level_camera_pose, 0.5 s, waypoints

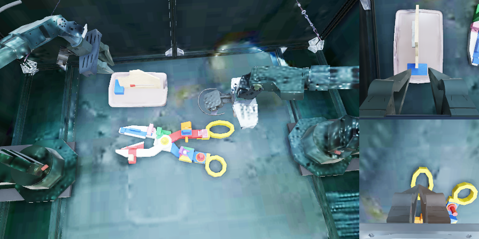R 181 672 287, -1 100 0, 8 0 -100, 0. L -231 636 441, 38 93 1, 2 0 -100, 29. Camera 795, -1 93 37, 100 1 0
R545668322499600500508500400000 L442659360538593501502500400029

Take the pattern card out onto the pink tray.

done
